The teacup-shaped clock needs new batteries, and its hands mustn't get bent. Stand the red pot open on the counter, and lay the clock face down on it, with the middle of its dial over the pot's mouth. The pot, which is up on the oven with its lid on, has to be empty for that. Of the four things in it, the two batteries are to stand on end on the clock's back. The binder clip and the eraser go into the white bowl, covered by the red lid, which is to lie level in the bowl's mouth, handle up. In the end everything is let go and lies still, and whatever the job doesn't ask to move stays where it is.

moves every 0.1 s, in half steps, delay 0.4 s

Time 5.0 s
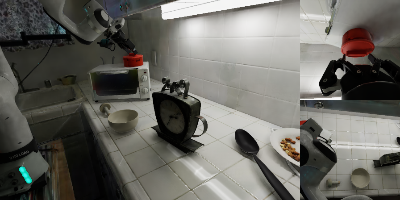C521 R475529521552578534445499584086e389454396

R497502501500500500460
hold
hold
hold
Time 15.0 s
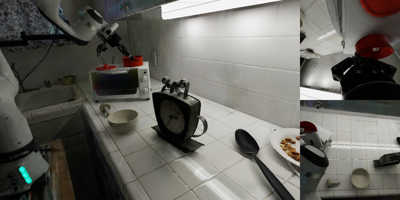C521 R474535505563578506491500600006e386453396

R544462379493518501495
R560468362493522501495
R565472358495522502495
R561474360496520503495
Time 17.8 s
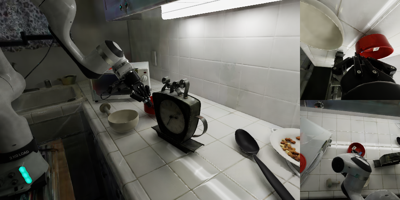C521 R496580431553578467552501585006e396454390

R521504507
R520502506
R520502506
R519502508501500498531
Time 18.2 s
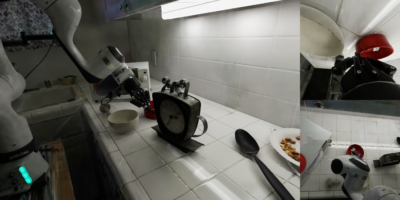C521 R496584431553578466553501585006e399455391

R519502508500500500531
R518502505500500500529
R512500502500500500519
R506498501500500500509
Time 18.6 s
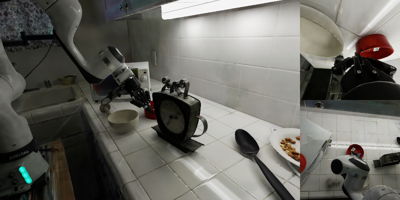C521 R496585431553578467553500585008e400456391

hold
R497496501
R497496501
R496496500
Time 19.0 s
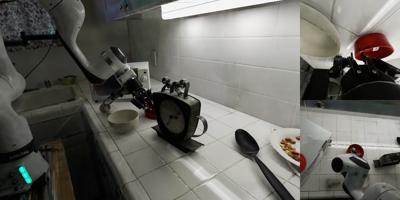C521 R498585431553578467553500585037e402456391

R496496498
R497496496
R497496496
R497496496
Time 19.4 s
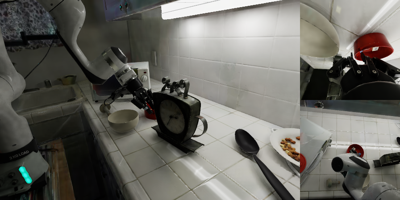C521 R498585432553578467553500585037e402457391

R497496496
R497496496
R497484496
R496472498
R498452499
R497434501502500505500
R507438508508500518500
R518446517516500529500
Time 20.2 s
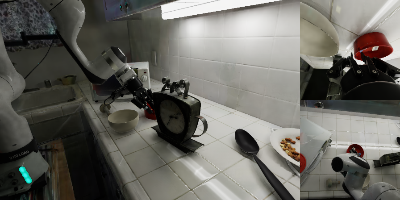C521 R499584432554578467553500585037e401456391

R537466529527498544500
R552486539535498553500
R560502541538498556500
R566514546537498558500
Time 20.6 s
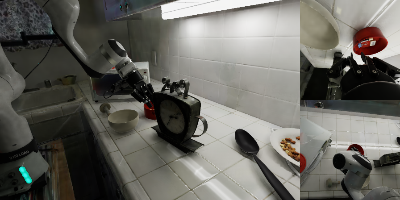C521 R499576433548582469553501585037e397455390

R555524541528498549500
R542528536521498541500
R524526527513498527500
R509522521506500519500
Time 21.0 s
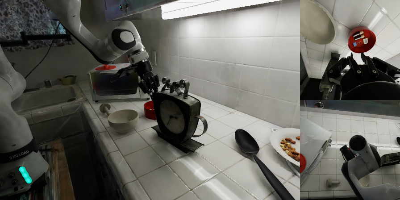C521 R505570437526595485553498585037e399455389

R501516514501500514500
R496512512501500512500
R494512511502500510500
R493512510502502510500
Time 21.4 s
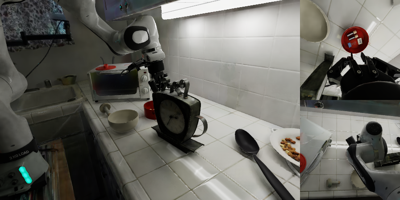C521 R511572440514599494552498585037e407458389

R496512507500502509500
R500508504
R502504501
hold
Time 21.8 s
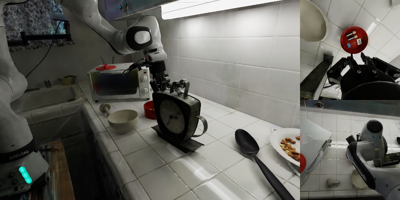C521 R511573441511599494552499585037e409459389

hold
hold
hold
hold
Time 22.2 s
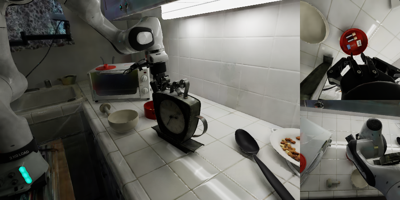C521 R511574442508599494553501585037e411460389

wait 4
R488500501503486506526
R478502504506472514526
R460506508510450528523
R450508509512434536513
R456506510512438533500
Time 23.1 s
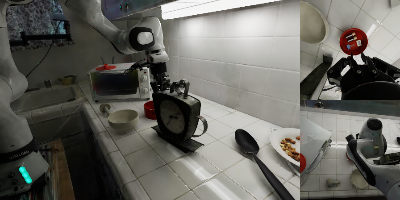C521 R510574442508600495552501586039e411460389

R471506512511450526500
R488508510508470515500
R500510509506484510500
R505522507503494506500
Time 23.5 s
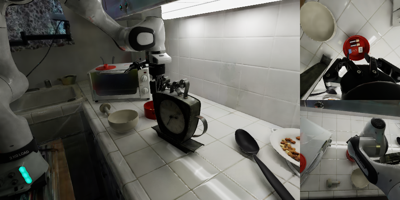C521 R503575443492600500526502597062e412460389

R506532506
R504552505
R500566504
R492570507
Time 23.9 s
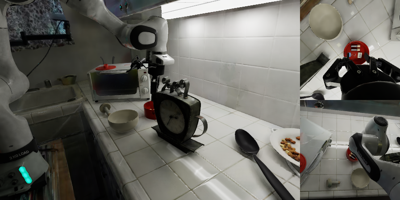C521 R500575444486599501513501599062e413461388

R485572508
R484558505501500494500
R486546504499500493500
R494528503499500493500
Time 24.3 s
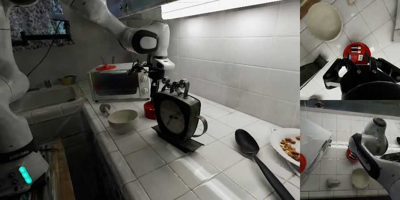C521 R499581444482598501513501599062e416462389

R501518503498502492500
R506514501498502490500
R507512499498502490500
R508512498498502492500
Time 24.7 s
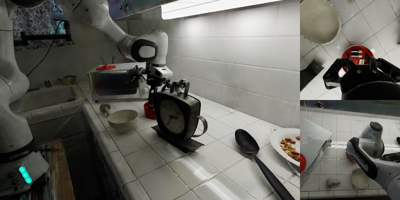C521 R495588445481598502512500599062e417463389

R506512497498502492500
R505510496497502494500
R505508496498502495500
R502504496
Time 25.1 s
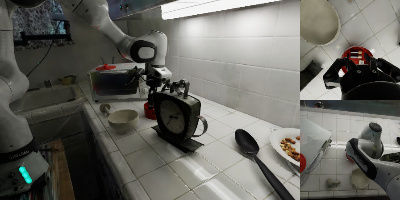C521 R495588445482598502512500599062e417463389

R503500495
R502498496
R502496496
R501496498
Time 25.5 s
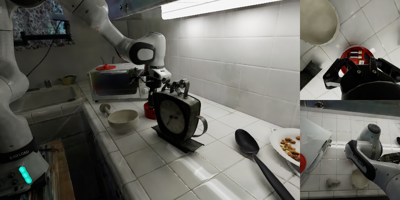C521 R496590445485599502512500599062e417463389

R500496500
R498496499
hold
hold
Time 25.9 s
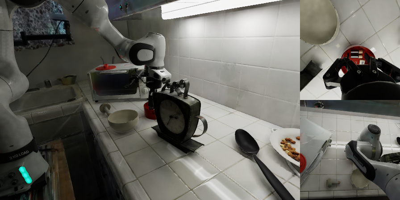C521 R496590445485599502513500599062e417463389

hold
hold
R498506499
R498510499
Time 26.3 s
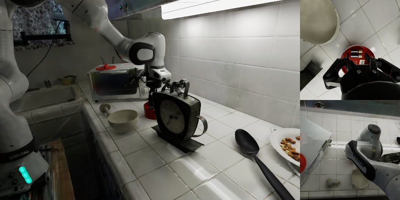C521 R496589445486599502513500599062e417463389

R500518500
R501524503
R503524504
R504524505
R506520506
R506518506
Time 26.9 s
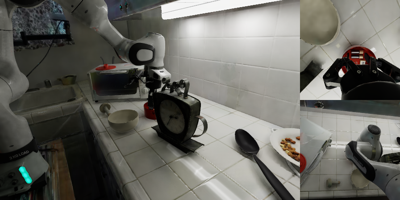C521 R495590444485599501513501599062e417463389

R508518506
R508516506
R508516506500502500460
R508514506500502500460
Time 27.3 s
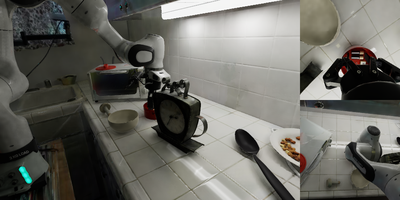C521 R495591444485599501513501599062e417463389

R506510506502500501460
R506504506502500501460
R506504506502500501460
R506504506502500501460
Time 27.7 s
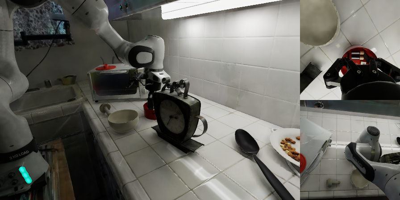C521 R495593444486599501513501599050e418463389

R504504505
R503504504
R501504503
R501504503
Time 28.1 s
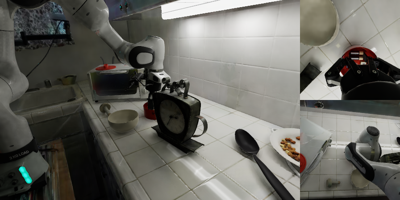C521 R496593444486599501513501599050e418464390

R499504502
R499504502
R497504501
R497504501
R497504501
R497504501
R497504501
R500488500
R503474499
R507440499
R510408498
R511384492498496504490
R507368488498494504490
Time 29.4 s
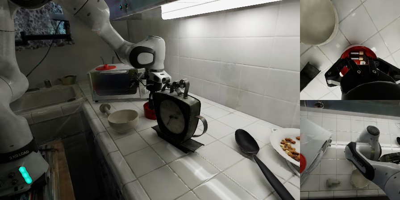C521 R497593445486599502513500599050e418464390

R533392459500460504490
R559424432500426504490
R586458403500400504490
R607482389499384506490
